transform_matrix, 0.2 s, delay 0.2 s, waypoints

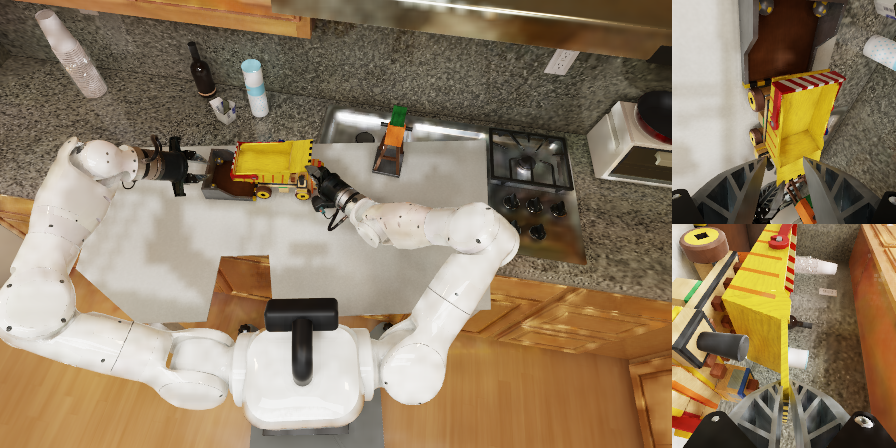R 577 0 172, 74 66 -14, 1 21 98, 5. L 513 269 255, 47 -53 -70, 85 7 52, 27. Camera -117 -39 1085, 48 -3 -88, -3 -100 2
right matrix: -0.672 0.006 0.741 0.577 0.726 0.205 0.657 0.000 -0.148 0.979 -0.142 0.172; gripper: 0.005
left matrix: 0.227 0.851 0.474 0.513 0.843 0.073 -0.534 0.269 -0.488 0.521 -0.700 0.255; gripper: 0.027

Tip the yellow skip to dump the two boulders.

right matrix: -0.672 -0.004 0.741 0.577 0.734 0.134 0.666 -0.009 -0.102 0.991 -0.087 0.157; gripper: 0.000
left matrix: 0.228 0.851 0.473 0.513 0.843 0.070 -0.533 0.269 -0.487 0.521 -0.701 0.255; gripper: 0.028
